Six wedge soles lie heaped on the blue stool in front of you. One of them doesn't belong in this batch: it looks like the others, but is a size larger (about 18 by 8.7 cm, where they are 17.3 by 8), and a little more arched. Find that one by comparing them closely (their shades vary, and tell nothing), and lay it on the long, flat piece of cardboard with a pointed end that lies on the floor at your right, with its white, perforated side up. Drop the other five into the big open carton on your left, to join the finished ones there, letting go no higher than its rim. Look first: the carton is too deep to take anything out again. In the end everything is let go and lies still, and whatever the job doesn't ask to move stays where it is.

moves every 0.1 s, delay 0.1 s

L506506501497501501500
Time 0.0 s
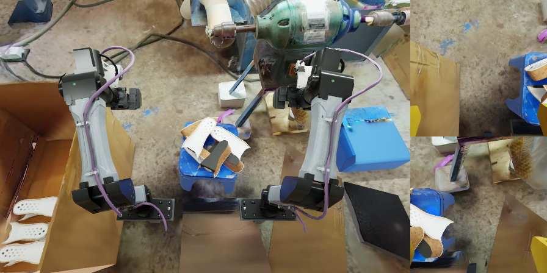C561 R570656368499587549600501499093 L432653366499586550600500504093

L512512502494502502500
L523519503491505503500
L528525503488505504500
L532527501487505505500
L532526500487505505500
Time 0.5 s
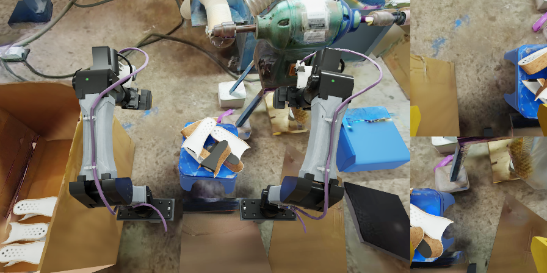C561 R570656368499587549600501499093 L441658368501589545600502493093

L532525498488505506500
L531525496488505507500
L532525496488505507500
L532524496489505507500
L532522497490504507500
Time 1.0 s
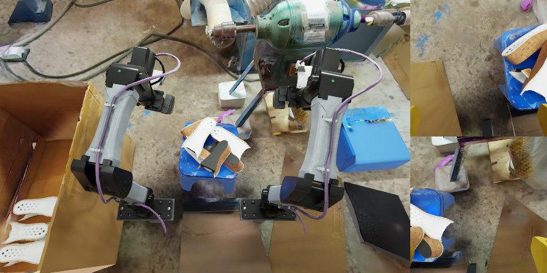C561 R570656368499587549600501499093 L457666370502594534597506478093

L532520497491504508500
L533517497492504508494
L533514498493505507494
L532512498494505507495
L531513497494504507500
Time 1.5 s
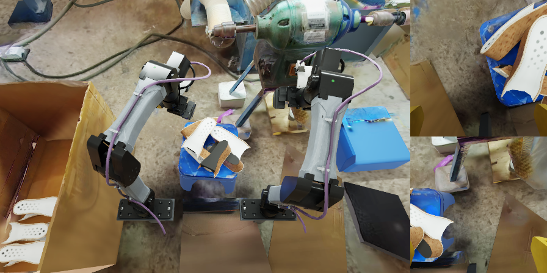C561 R570656368499587549600501499093 L474674371499597524593509466087

L531516495494504508500
L530518493493505509500
L528518492492505510500
L527516491491504510500
L521515489490503511500
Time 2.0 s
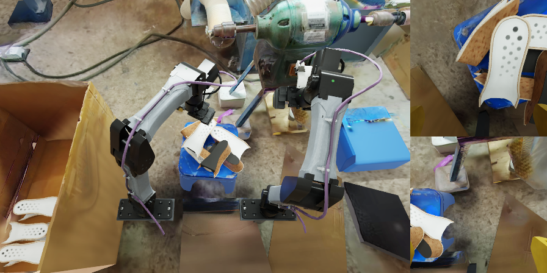C561 R570656368499587549600501499093 L490682371495599517588512454086

L516515486489503512500
L505516486489501512500
L498517486490500512500
L491516489493499510500
L489514491495499507500
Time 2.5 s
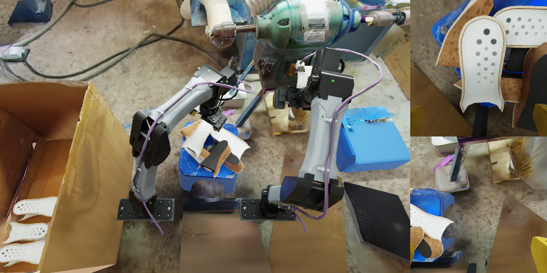C561 R570656368499587549600501499093 L499689369488599507585514449086

L489511492496499506500
L490512494497499505500
L492509498499499504500
L493508498500499503500
L493507498500499503500
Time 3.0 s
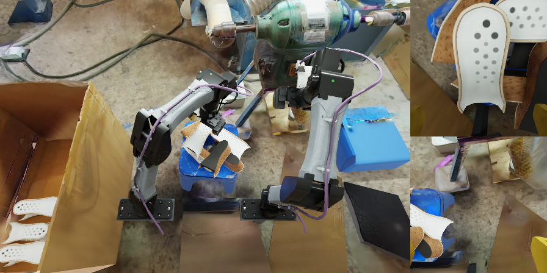C561 R570656368499587549600501499093 L498694368485599504584515448086

L492506498
L495502497500500501500
L498498496499501500500
L499495495499501499500
L498495495
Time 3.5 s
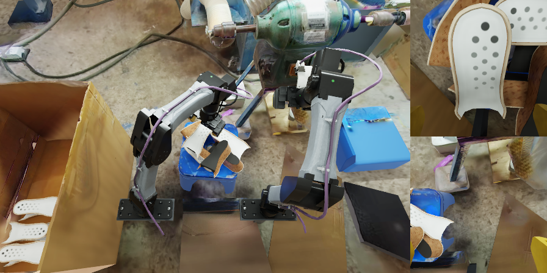C561 R570656368499587549600501499093 L498697368485599504584515448086

L497495495
L497495495
L496495495
L496495495
L496495495
L496495494
L497494494
L496495494
L496495495
L496495495
L496495494
L496495494
L494504496499501498500
L493514498500501495500
L493520498500501495500
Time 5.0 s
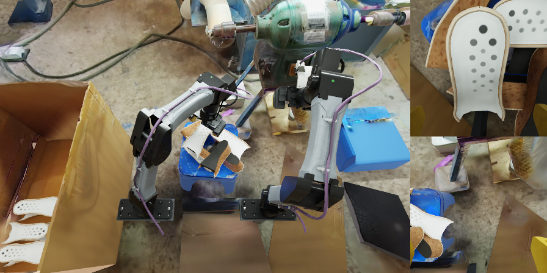C561 R570656368499587549600501499093 L498698368486599503584514448086

L494519501501501495500
L497514504502501496500
L498512503501501497500
L498510502
L496510501
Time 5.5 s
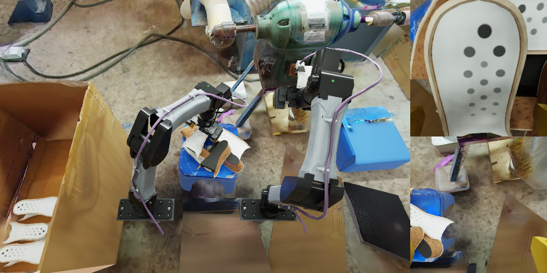C561 R570656368499587549600501499093 L497708368489599503584511448086

L495507499
L495507499
L495506498
L494506498498501501500
L494506497
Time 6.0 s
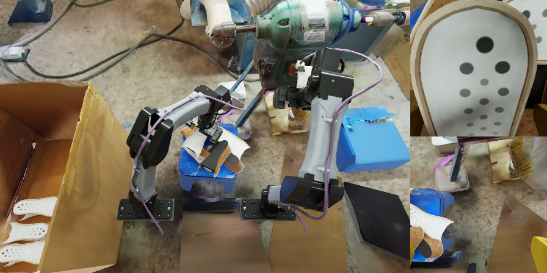C561 R570656368499587549600501499093 L497712368490599505585511448086

L494507497497501501500
L493508497497501502500
L493505496497500502460
L493501497498500503460
L493501496498500503460
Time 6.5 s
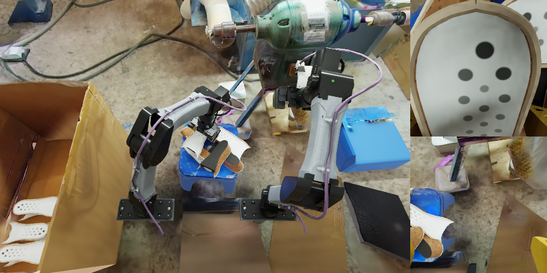C561 R570656368499587549600501499093 L497713369491599505584511447057

L494501496498500503460
L494501496498500502460
L494501496498500502460
L494501496498500502490
L494501496498500502490
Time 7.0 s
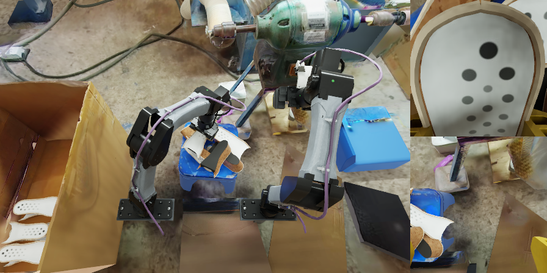C561 R570656368499587549600501499093 L497713369491599505584511447048

L494502496498500502490
L494501496498500502490
L494501496498500502490
L494501496498500502490
L494501496498500502490
L494501496498500502490
L494501496498500502490
L494501496498500502490
L494501496498500502490
L495501496498500502490
L495501496
L496501497
L497501497
L497501497
L497501498
L497501498
L497501498
L497501498
L497501498
L498501498
L498501498
L498501498
L498501498
L498495500
L499490502501500500490
L501479504
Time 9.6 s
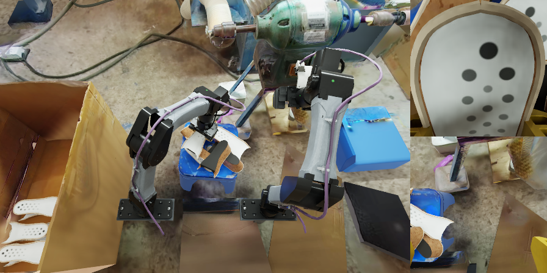C561 R570656368499587549600501499093 L496713368490599504584511447048

L506468508504500497490
L508452512507501496490
L508442513509501495490
L492434514512502498490
L477429514515502500490
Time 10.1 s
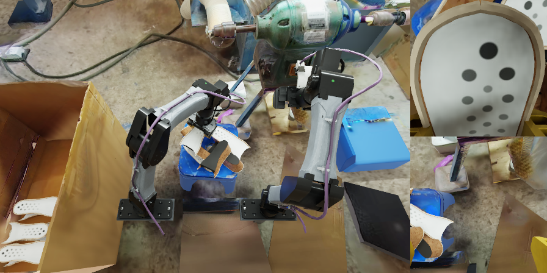C561 R570656368499587549600501499093 L495704368488599503584511447048

L462426514518503502490
L456425516521503502490
L453427516522504503490
L452429516523505504490
L452430515524505505490
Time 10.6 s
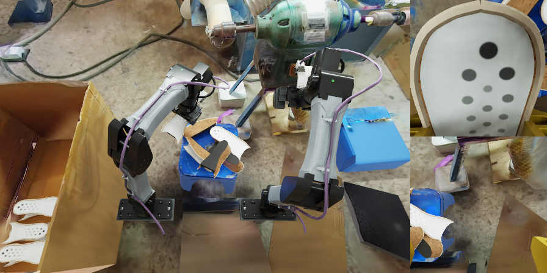C561 R570656368499587549600501499093 L478682371484597518583523449048

L451430514524505506490
L452428513525505506490
L451427512525504506490
L451427510525504507490
L451426508525504508490
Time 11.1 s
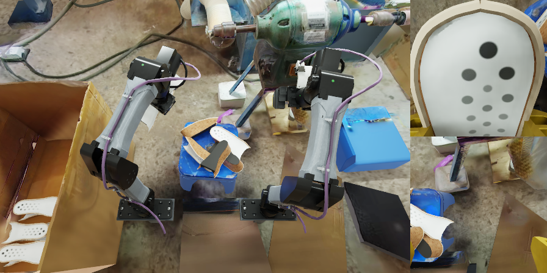C561 R570656368499587549600501499093 L456662372476590536579539453048

L452426504525504509490
L453424502525503509490
L455426500524504508490
L458427499523504507490
L463435498521505507490
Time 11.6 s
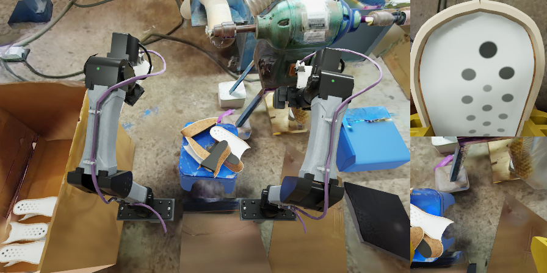C561 R570656368499587549600501499093 L434642370467580550574555462048

L469441499519506506490
L471449500517506506490
L471452502516505506490
L470459505515504506490
L469463508514504506490
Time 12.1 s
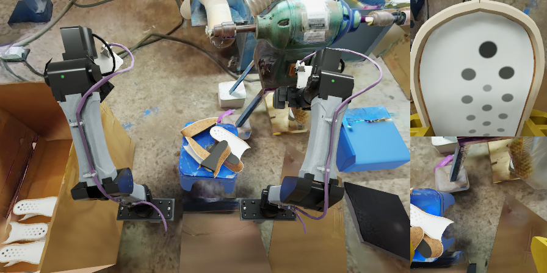C561 R570656368499587549600501499093 L416630364460573555571563468048

L467470512512504506490
L465471514513504506490
L464473515513505506490
L463473515514505506490
L463476516513505507490
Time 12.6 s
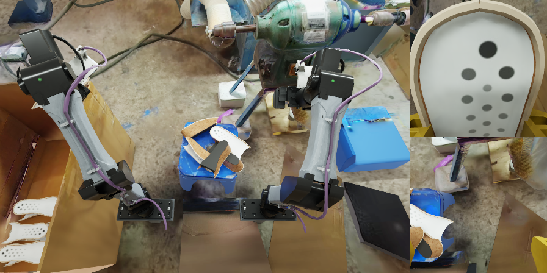C561 R570656368499587549600501499093 L401631359457576549572561469048

L463479517512505507490
L463484516512505507490
L462488515511505506490
L461492514510504506490
L460494515509504505490
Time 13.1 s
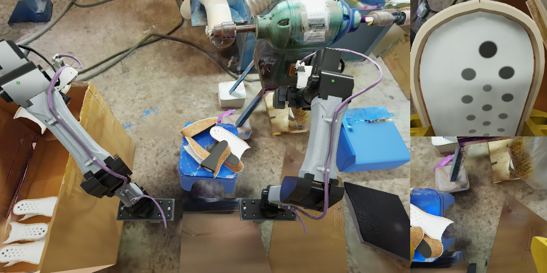C561 R570656368499587549600501499093 L387635355458578546575558470048

L460497514509504505490
L459499513508504506490
L460501511508505506490
L460502511508505506490
L461505511508504506490
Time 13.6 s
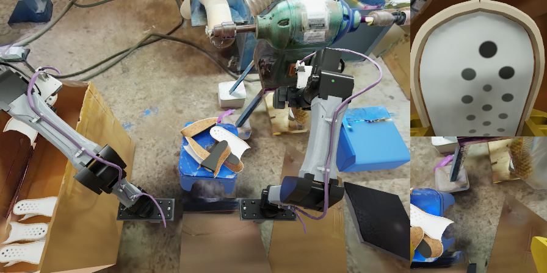C561 R570656368499587549600501499093 L374645350462583541580552469048

L461507511507504506490
L463509511507504506490
L462510511507504507490
L464512511507504506490
L465512511506504507490
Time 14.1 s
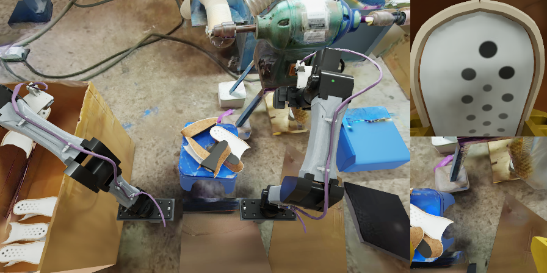C561 R570656368499587549600501499093 L365657345467587537584545468048

L467509512507504507490
L469507512507503507490
L472503513507503508490
L473502514507503508490
L476500515507503508490
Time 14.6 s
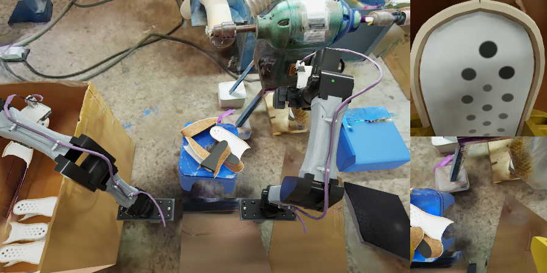C561 R570656368499587549600501499093 L359668342471590534586540467048

L476499514507503508490
L478495515508503508490
L479493515508503508490
L479493516508503508490
L480492516508503508490
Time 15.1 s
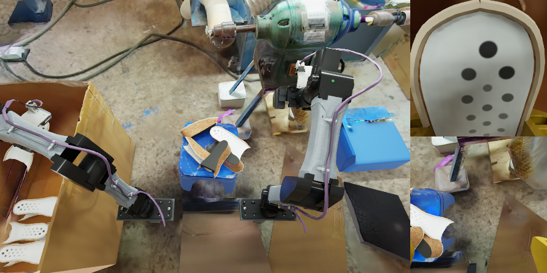C561 R570656368499587549600501499093 L357672340472590532586538466048

L480493516507502508490
L481493516507502508490
L482492513506501508490
L483492510504500507490
L483490509504500508490
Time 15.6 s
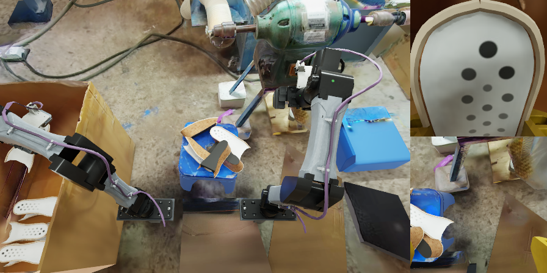C561 R570656368499587549600501499093 L357674340473591532586537466048

L483489509504500508490
L484489510504500508490
L484489511504500508490
L484489511505500508490
L484489512505500507490
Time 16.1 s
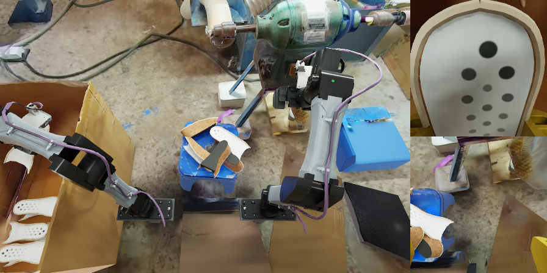C561 R570656368499587549600501499093 L357674339473591531586537466048

L485489512505501507490
L484488512505501507490
L484488512505501508490
L484488512505501508490
L485487512505501508490
L485488512505501508490
L485488512505501508490
L485488512505501508490
L500500500500500500490
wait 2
L497496502
L495495504502500503490
L495494504502500503490
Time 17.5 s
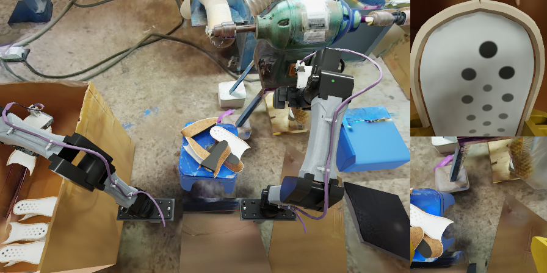C561 R570656368499587549600501499093 L358676338475592529588534466048

L495494504502500503490
L495494504502500503534
L495495504502500503534
L495495504502500503529
L495495504502500503500
L495495504502500503500
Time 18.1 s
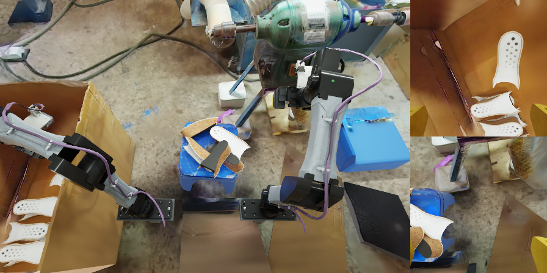C561 R570656368499587549600501499093 L358676338475592529588534466081

L495495504502500503500
L495495504502500503500
L495488507503500503500
L495481510505500503500
L497465517508501505500
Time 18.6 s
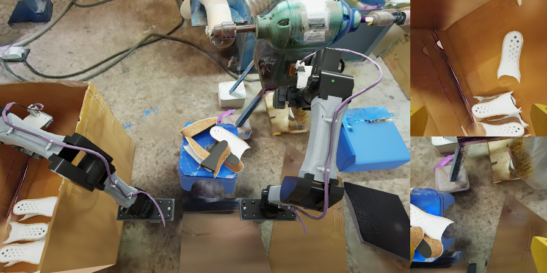C561 R570656368499587549600501499093 L357675339474592530587536466081

L501453522511502504500
L513445525512502504500
L525442528512504503500
L538445527511505502500
L545443524511504503500
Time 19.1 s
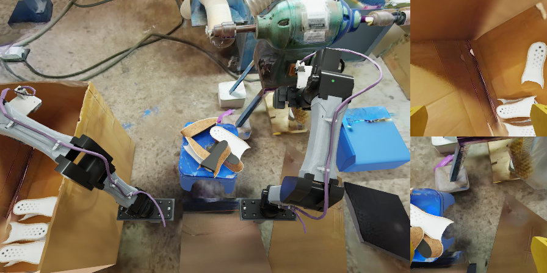C561 R570656368499587549600501499093 L356655346462583541580552469081

L549448519509503503500
L552449515509503505500
L551456510507502505500
L548464507505500504500
L546473506503500502500
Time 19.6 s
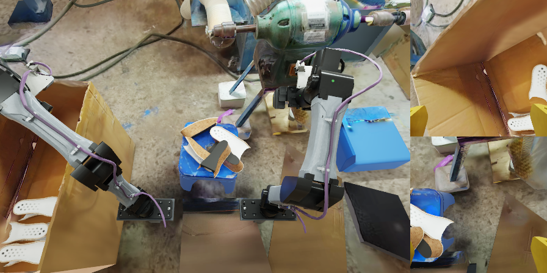C561 R570656368499587549600501499093 L372637355460576552573561468081

L544480507503500501500
L544489506501501500500
L545493505501501499500
L545500504500501498500
L543506504498501497500
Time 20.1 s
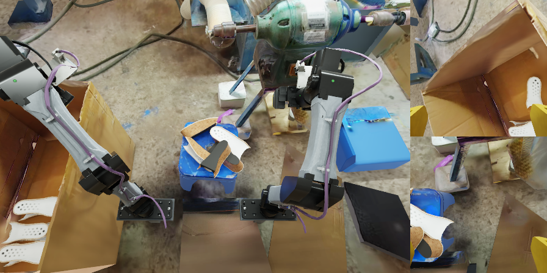C561 R570656368499587549600501499093 L390631361462573556568563463081

L541509505498501497500
L539510506498501497500
L538512506498501498500
L537512506498501498500
L535513507499501498500
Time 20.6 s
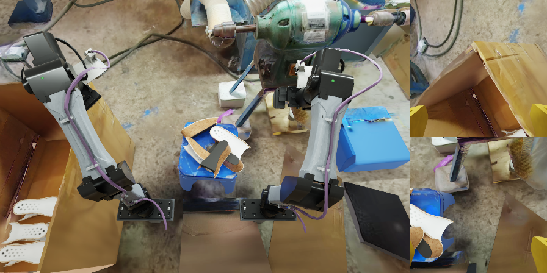C561 R570656368499587549600501499093 L408636366471578556567559454081

L533513508499500499500
L532513508500500499500
L532512510501500499500
L531513509501500499500
L531514510501500499500
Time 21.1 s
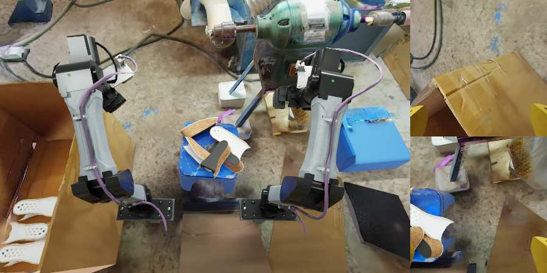C561 R570656368499587549600501499093 L424645370478583551564552443081

L530515509500500499500
L530516509500500498500
L529517509500500498500
L530520510499500498500
L530521511498500499500
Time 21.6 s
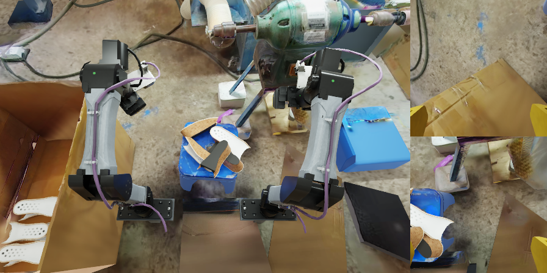C561 R570656368499587549600501499093 L437654372483587547561547436081

L531523512498500499500
L531526512497500499500
L531528511497500499500
L532526510497500499500
L533526509498501499500
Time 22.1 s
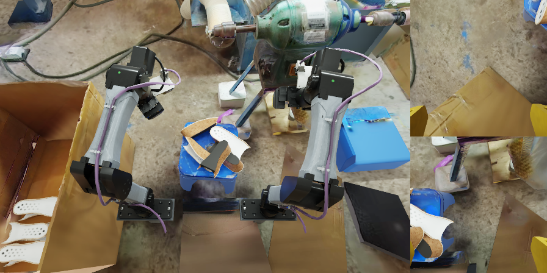C561 R570656368499587549600501499093 L451664374488590542557541429081

L534526509498501499500
L533528508497501499500
L534528508497500499500
L534528507498500499500
L534529505498501499500
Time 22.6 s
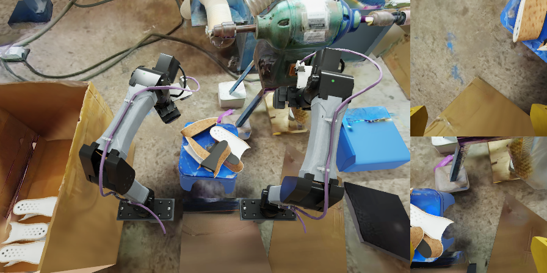C561 R570656368499587549600501499093 L464674376492593536553535423081

L534529505498501499500
L534530505498501499500
L534532504497501498500
L534533503497501498500
L534533503497501497500
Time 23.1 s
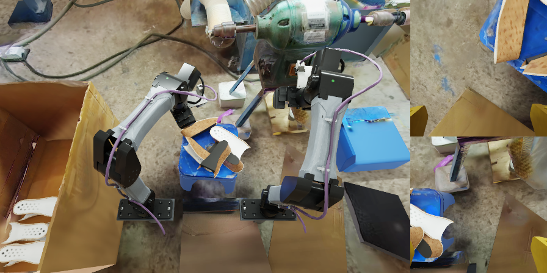C561 R570656368499587549600501499093 L477685376494594532549531418081

L533534502497501497500
L532534502497501497500
L528533502497501497500
L525531502497501497500
L520528502498500497500
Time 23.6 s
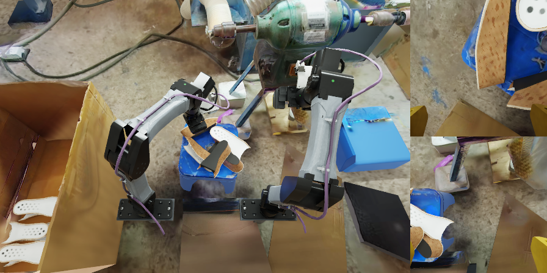C561 R570656368499587549600501499093 L487697377496596529546527415081

L516526502
L512524502
L510522502499500498500
L508517501
L506515501
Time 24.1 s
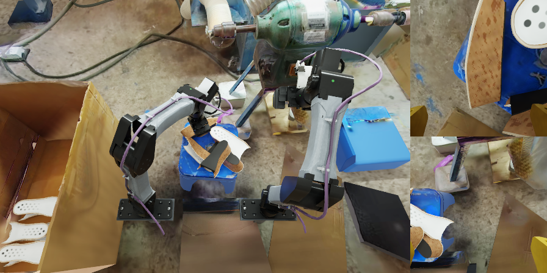C561 R570656368499587549600501499093 L491705379498596528546526415081

L504515501
L503514501
L502515500
L501515500
L500511497498501502500
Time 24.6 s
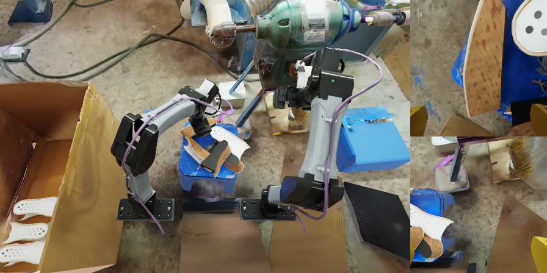C561 R570656368499587549600501499093 L492707379499596529546526415081

L498507495498501503500
L499505495498501503500
L499505496498501502500
L498505496497501502500
L498505496497501502500
L499505495497501502500
L499505495498501502500
L499505495498501502500
L499505495497501502500
L499505496497501502500
L499505496497501502500
L499505495498501502500
L499505495498501502500
L499505495497501502500
L498517497496502503500
L498528498494502503500
L498536500494503504500
L497540501495502503500
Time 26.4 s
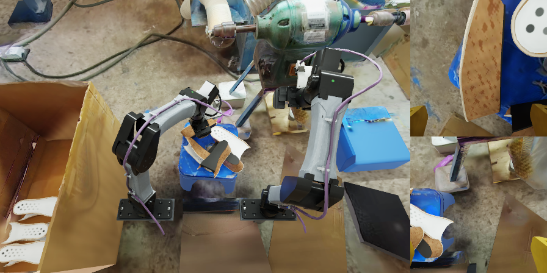C561 R570656368499587549600501499093 L491711379498596527545525414081

L498534504497502502500
L500528506
L501523507
L500521505
L499517502
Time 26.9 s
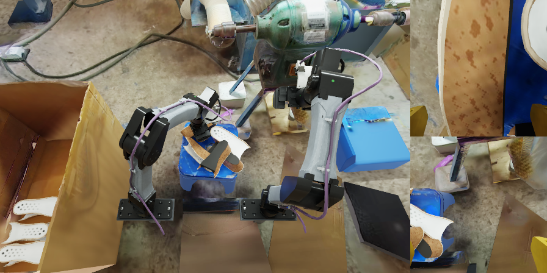C561 R570656368499587549600501499093 L491721381496597524544524413081

L499516501
L499516501
L499515500
L498516499
L498515499
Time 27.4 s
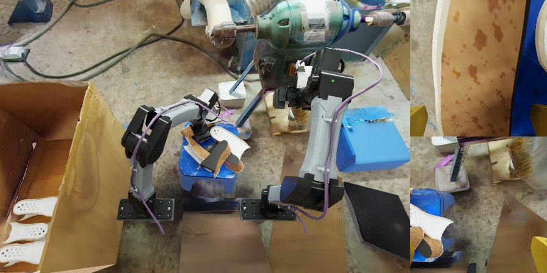C561 R570656368499587549600501499093 L491724382496597525544524413081

L498511499498500500460
L498507499499499500460
L498506498498500500460
L498506498498500500460
L498505498498500500460
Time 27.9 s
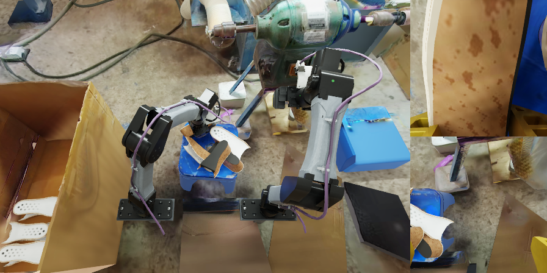C561 R570656368499587549600501499093 L491725383497597526544524413040

L498506498498500500460
L498506498498500500460
L498506498
L498506498
L498506498
L498505498
L499505498
L499505498
L499505498
L498505498
L498505498
L499505498
L499505498
L499505498
L498505498
L499499499
L499494501500500500490
L500482502
L502471504502500499490
L501454505503500499490
L501439506504500499490
L489425506506500501490
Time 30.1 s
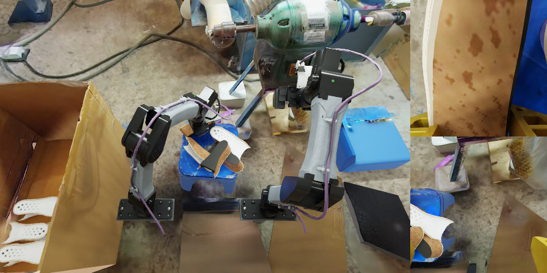C561 R570656368499587549600501499093 L491721384497597525544523413040

L475417505509499502490
L461415500510498505490
L467437496507498505490
L465438495507498507490
L460438491508498508490
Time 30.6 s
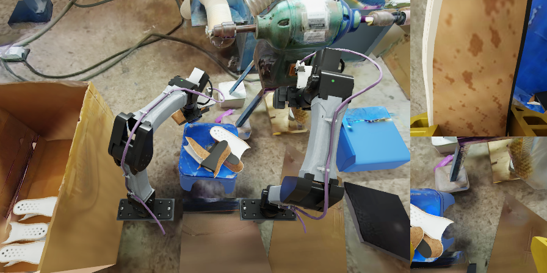C561 R570656368499587549600501499093 L484699386497595531547529417040

L452427490510497508490
L462436491510498506490
L461433490511498506490
L459436487511498506490
L449431483511496507490
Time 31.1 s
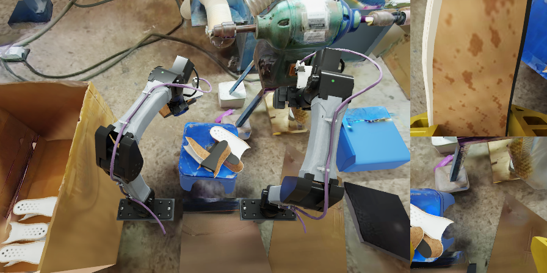C561 R570656368499587549600501499093 L470682384491592537549537421040

L460442485510497506490
L460439482511497507490
L458440479511497508490
L448434477512495508490
L458444480511496507490
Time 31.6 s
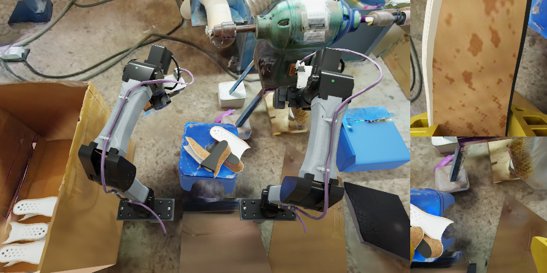C561 R570656368499587549600501499093 L455665381485588544551545427040

L459443476512497507490
L458444474511497507490
L453441472512496506490
L452439470513496505490
L460446469512498505490
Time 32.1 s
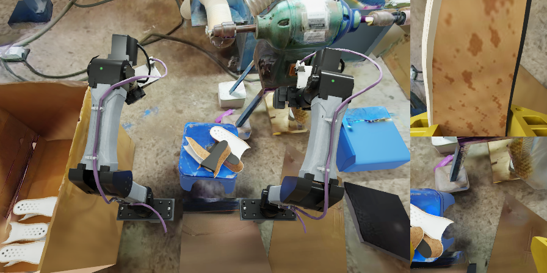C561 R570656368499587549600501499093 L436648375476582552554556437040

L466454471510499505490
L469462474508499505490
L469466476508499505490
L468469477507498505490
L467472478507498505490
